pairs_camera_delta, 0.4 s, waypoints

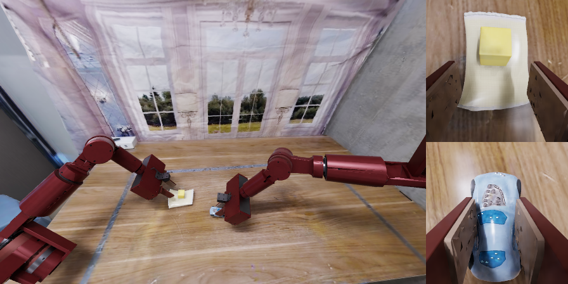R 26 252 542, -52 64 56, 12 -60 79, 22. L -166 188 572, 55 64 53, 6 60 -80, 41. Base. Camera 569, 3 -80 -60

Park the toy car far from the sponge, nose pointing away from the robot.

R: position x=+55 y=-43 z=+27 rotation rx=-1.3 ry=+18.2 rz=+14.2 grip=-11 | L: position x=-13 y=-35 z=-23 rotation rx=+0.2 ry=+0.0 rz=+0.1 grip=-1 | base forward=+0 left=+0 turn_left=+0.0
